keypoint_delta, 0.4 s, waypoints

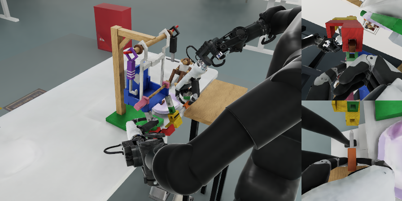R 152 632 935, -1 80 -60, -75 39 53, 15, tips -3 112 202, -6 151 206, -16 119 142, -33 121 143, -50 129 144. L 5 578 769, 51 -15 85, -75 40 52, 20, tips 40 111 198, 44 155 201, 41 120 137, 59 123 134, 77 131 132. Camera 686, 1 55 84, 100 -1 0

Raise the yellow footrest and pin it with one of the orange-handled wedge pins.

R493497497490506507513494491i500500500r500500500 L500500500516492490486508510t500499500
